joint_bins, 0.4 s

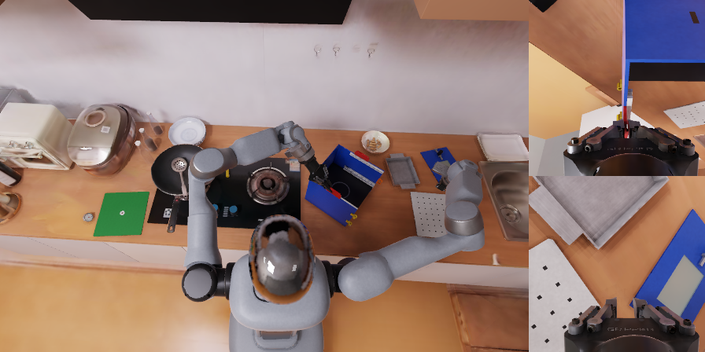R joints 50 24 -128 49 41 -6 -41, 479 -800 44, 32 -27 -91, 70 -59 41, 21. L joints 146 84 -99 -66 108 -1 -68, 379 -239 209, -50 -58 -64, 76 -65 0, 6. Camera -138 24 1257, 49 1 -87, -2 -100 -2

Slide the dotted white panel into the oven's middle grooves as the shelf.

107 130 134 123 138 134 138 54 128 128 128 128 128 128 128 0
